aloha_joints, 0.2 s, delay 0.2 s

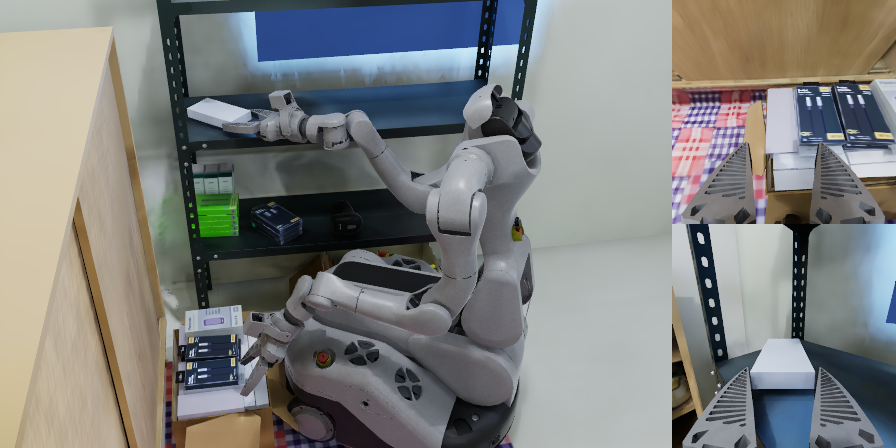R joints -48 7 -19 -124 14 -65 -45, 714 -144 811, 96 -21 -18, -21 -98 0, 101. L joints 77 -2 -4 -102 -34 53 44, 505 303 287, 49 27 -83, 48 -88 0, 102. Camera -219 1467 1710, 30 -77 -56, -93 -37 0
[1.349, -0.033, -0.065, -1.786, -0.594, 0.925, 0.768, 0.85, -0.845, 0.129, -0.340, -2.167, 0.250, -1.129, -0.790, 0.84]

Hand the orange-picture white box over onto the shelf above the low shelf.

[1.348, -0.059, -0.082, -1.792, -0.552, 0.942, 0.744, 0.85, -0.854, 0.123, -0.342, -2.166, 0.247, -1.116, -0.789, 0.52]
